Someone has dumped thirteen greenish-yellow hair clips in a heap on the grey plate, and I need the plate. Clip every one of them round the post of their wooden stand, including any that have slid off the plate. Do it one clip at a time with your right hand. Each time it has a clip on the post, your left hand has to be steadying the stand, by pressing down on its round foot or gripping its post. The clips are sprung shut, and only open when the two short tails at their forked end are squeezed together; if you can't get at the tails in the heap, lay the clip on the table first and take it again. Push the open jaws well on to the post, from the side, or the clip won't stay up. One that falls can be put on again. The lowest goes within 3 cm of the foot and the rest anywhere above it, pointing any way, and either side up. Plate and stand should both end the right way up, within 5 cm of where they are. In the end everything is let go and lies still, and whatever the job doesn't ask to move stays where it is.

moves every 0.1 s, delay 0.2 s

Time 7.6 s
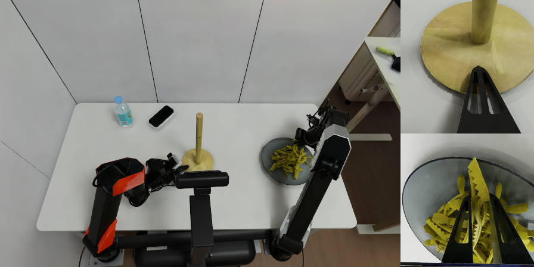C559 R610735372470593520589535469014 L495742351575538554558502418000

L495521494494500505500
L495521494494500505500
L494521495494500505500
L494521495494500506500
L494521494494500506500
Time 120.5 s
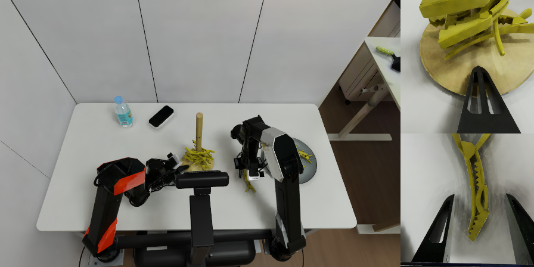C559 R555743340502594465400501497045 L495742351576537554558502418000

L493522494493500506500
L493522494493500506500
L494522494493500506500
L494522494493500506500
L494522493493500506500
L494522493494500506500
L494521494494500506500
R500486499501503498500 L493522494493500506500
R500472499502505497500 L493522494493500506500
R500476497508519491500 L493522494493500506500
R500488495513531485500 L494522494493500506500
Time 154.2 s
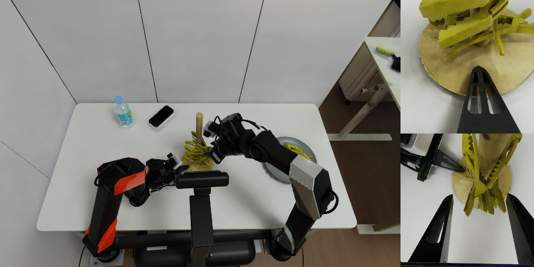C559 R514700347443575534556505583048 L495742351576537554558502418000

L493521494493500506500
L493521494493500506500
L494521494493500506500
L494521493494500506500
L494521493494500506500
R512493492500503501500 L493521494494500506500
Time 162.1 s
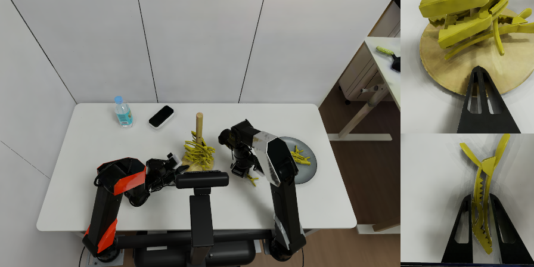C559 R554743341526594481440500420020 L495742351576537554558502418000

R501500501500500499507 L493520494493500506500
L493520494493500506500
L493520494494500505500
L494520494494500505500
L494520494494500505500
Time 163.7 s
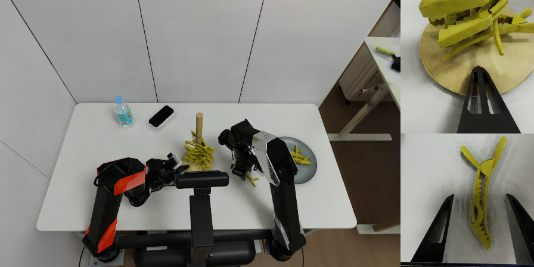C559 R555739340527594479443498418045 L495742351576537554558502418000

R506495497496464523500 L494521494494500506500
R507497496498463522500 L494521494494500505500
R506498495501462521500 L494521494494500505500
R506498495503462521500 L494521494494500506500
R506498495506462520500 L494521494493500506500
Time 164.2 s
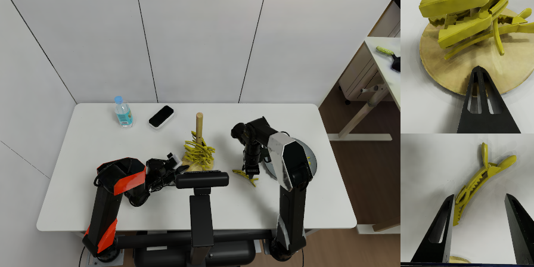C559 R556735339503598482512482402045 L495742351576537554558502418000

R507498496509462519500 L494521494493500506500
R506498495512461518500 L494520494494500506500
R506498495513462517500 L494520494494500506500
R505498495516462514500 L493520494493500506500
R506498496518462513500 L493520494493500506500
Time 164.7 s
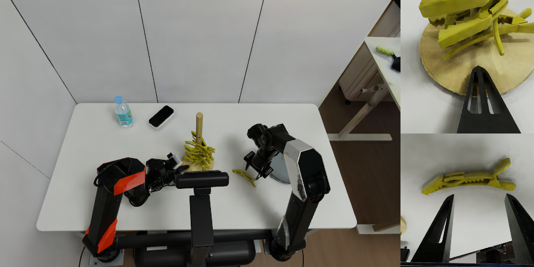C559 R558735337480597491577510437045 L495742351576537554558502418000

R505498495520462512500 L493520494494500505500
R506498496521464511500 L494520494494500505500
R505498495524464508500 L494520494494500505500
R506498496525465507500 L494520494494500506500
R505498495527465505500 L494521494494500506500
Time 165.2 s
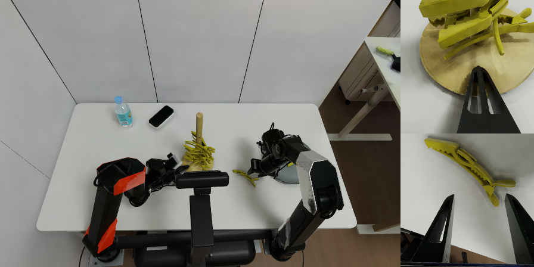C559 R560734336462592505592537509045 L495742351576537554558502418000

R506499496528466503500 L494521494494500505500
R505498495529467501500 L494521494494500505500
R505498495529468500500 L494521494494500506500
R505503496526473499500 L494521494493500506500
R505508497523478499500 L494521494493500506500
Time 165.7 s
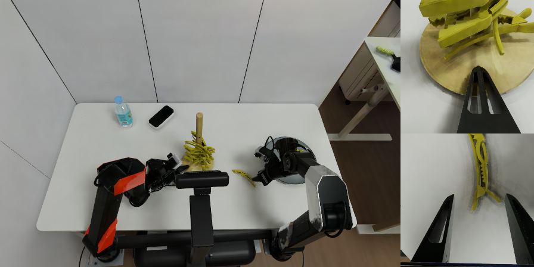C559 R562733335450585519566522572045 L495742351576537554558502418000

R503515497513488499500 L494521494494500506500
R501519497504497500500 L494521494494500506500
R500513498 L493520494494500506500
R500506498 L493520495494500506500
L493520494493500506500
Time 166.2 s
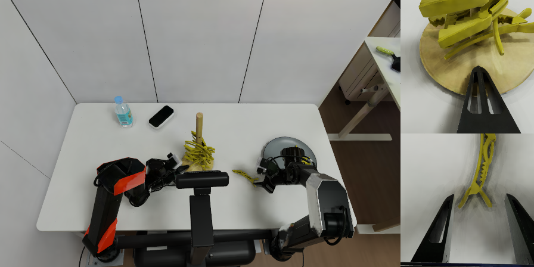C559 R564738334446579527545500589045 L495742351576537554558502418000

L494520494494500505500
L494520494494500505500
L494520494494500505500
L494520494494500506500
L494521494494500506500
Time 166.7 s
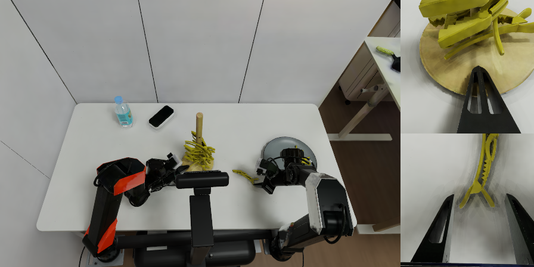C559 R564738334445579527545500589045 L495742351576537554558502418000

R499508500500499500500 L494521494494500506500
R498515499500498500500 L494521494494500505500
R498517498 L493521494493500505500
R498515498 L494521494493500506500
R499508499 L494521494494500506500
R499504498 L494521494494500506500
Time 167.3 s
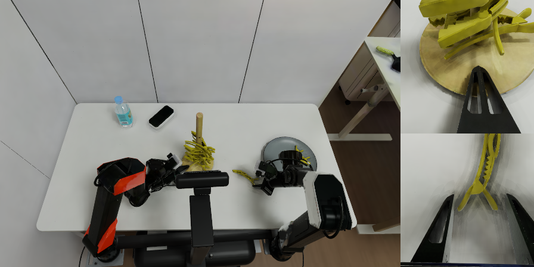C559 R563744334445579527544499590045 L495742351576537554558502418000

R500502498499499499460 L494521494494500506500
R500502498499500499460 L494521494494500505500
R500502498499500499467 L493521494493500506500
R500502498499500500477 L493521494493500506500
R500502498499500500477 L494521494493500506500
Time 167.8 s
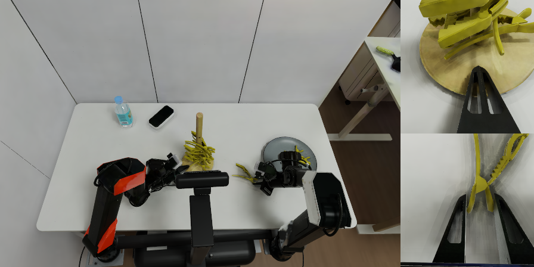C559 R563744334445579527543499590023 L495742351576537554558502418000

R500502498499500500477 L494521494494500506500
R500502498 L494521494494500506500
R500502498 L494521494494500505500
R500502498 L494521494494500505500
R500502498 L494521494494500506500
R500502498 L494521494493500506500
R500502498 L494521494493500506500
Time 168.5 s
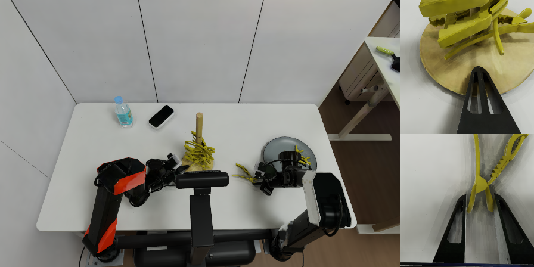C559 R563744334444578528543499590023 L495742351576537554558502418000

R500502498 L493520494494500506500
R500502498 L493520494494500506500
R500502498 L494520494493500506500
R500486498 L494520494493500506500
R499471498 L494520494494500505500
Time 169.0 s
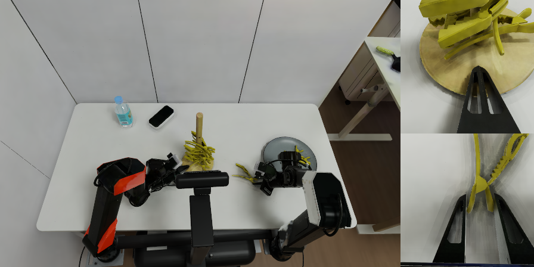C559 R563744334444578528543499590023 L495742351576537554558502418000

R490451501501502500490 L494520494494500505500
R481439504503504501490 L494520494494500505500
R472432501504504502490 L494520494494500506500
R468430499504504502490 L494520494494500506500
R465429498504503502490 L494521494494500505500
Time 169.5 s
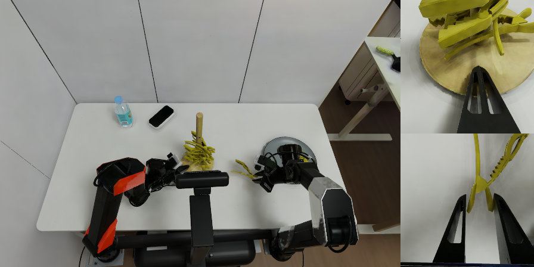C559 R558725332447580526549504587023 L495742351576537554558502418000

R464430498503503503490 L493521494494500505500
R460440503503502503490 L493521494494500506500
R456450509503501503490 L494521494493500506500
R455476517 L494521494493500506500
R457494522 L494521494494500506500
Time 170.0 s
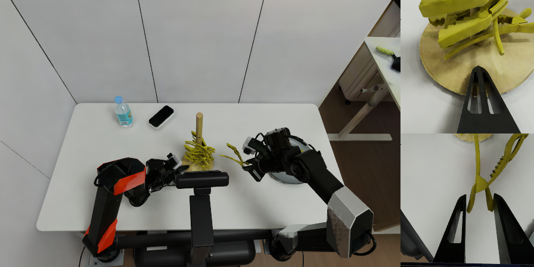C559 R541696332448579533557504582023 L495742351576537554558502418000

R468504519 L494520494494500506500
R476502515 L494520494493500506500
R488498508 L494520494494500505500
R494496504 L493520494494500505500
R498495502 L494520494494500505500
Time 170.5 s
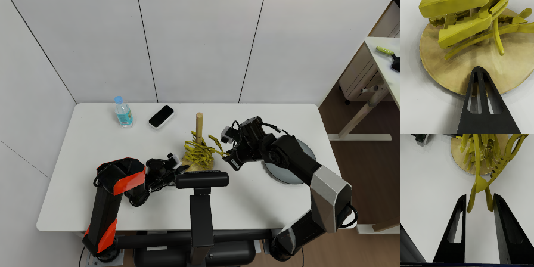C559 R528697339447579531556504583023 L495742351575537554558502418000

R498495502 L494520494494500506500
R499495502 L494520494494500506500
R499495501 L494521494494500506500
R499496501 L494521494493500506500
R499498501 L493520494494500505500
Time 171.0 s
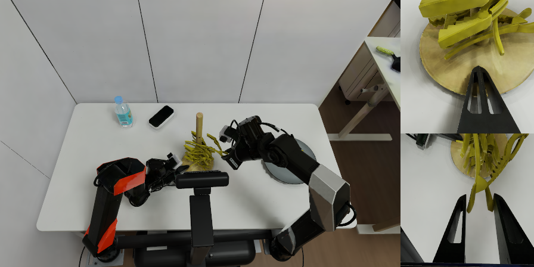C559 R528697340447579532556504583023 L495742351576537554558502418000

L493520494494500505500
L494520494494500506500
L494520494494500506500
L494521494493500506500
R489500505502501499490 L494521494493500506500
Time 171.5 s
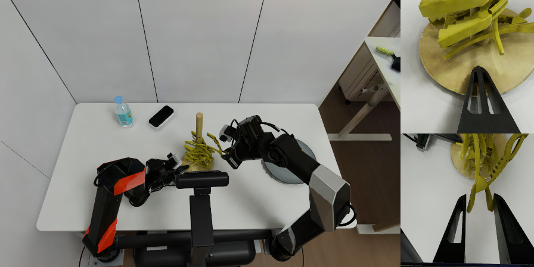C559 R527696340446578532556504583023 L495742351576537554558502418000

R477501510503501497490 L494520494494500505500
R470502512 L494520494494500505500
R470504512 L494520494494500506500
R478502511 L494520494494500506500
R483502510 L494520494494500506500
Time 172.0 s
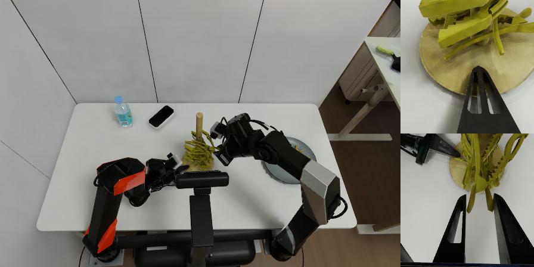C559 R519695344448578536557500582023 L495742351576537554558502418000

R491502505 L493520495494500505500
R497502501 L493520495494500505500
R500502499499499500526 L494520494494500505500
R500501499500499500526 L494521494494500506500
R500502499500500499522 L494521494494500506500
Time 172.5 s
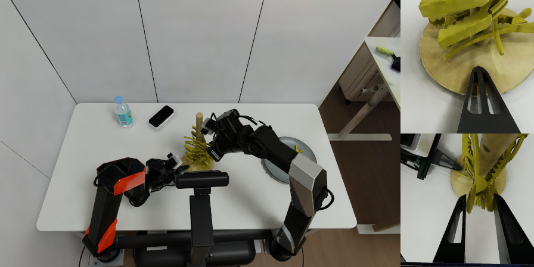C559 R514696347448578535556501583026 L495742351576537554558502418000

R501502500500500499505 L494521494493500506500
L494521494493500506500
L494521494494500505500
L494521494494500505500
L494521494494500506500
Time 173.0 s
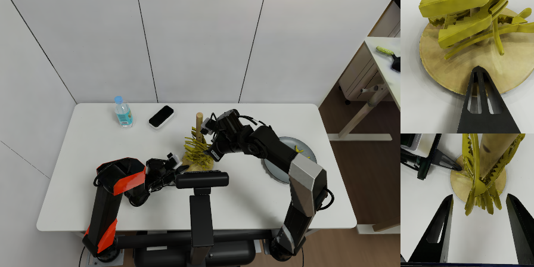C559 R514696347448578535557500582048 L495742351576537554558502418000

L494521494494500506500
L494521494493500506500
L493521494493500506500
L494521494494500506500
L494521494494500506500
L494521494493500506500
